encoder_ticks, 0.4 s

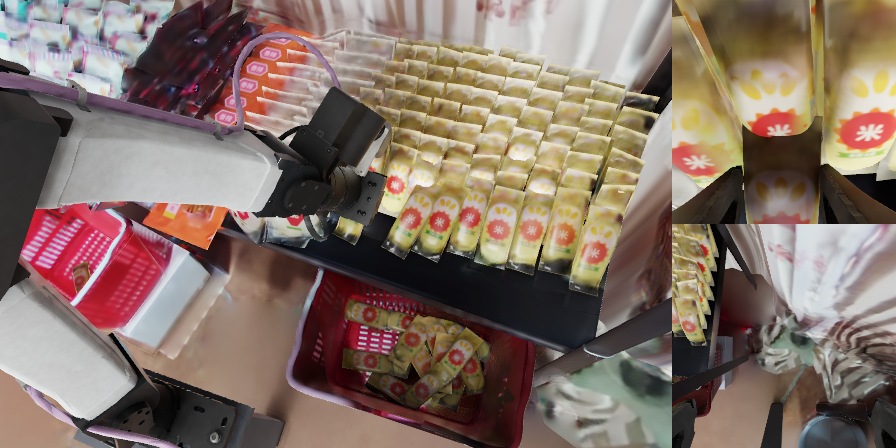R joints -12 74 90 -80 -6 -11, 270 -350 774, 45 1 -89, 1 -100 -1, 90. L joints -27 104 48 -5 -9 -14, 358 157 489, 50 -8 -86, -18 -98 -1, 39. Camera 62 17 1022, 39 27 -88, 30 -94 -15
1914,2891,3073,1138,1979,1921,90,1742,3230,2597,1989,1948,1886,39

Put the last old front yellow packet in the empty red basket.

1914,2891,3073,1138,1979,1921,90,1742,3230,2580,2007,1950,1887,40
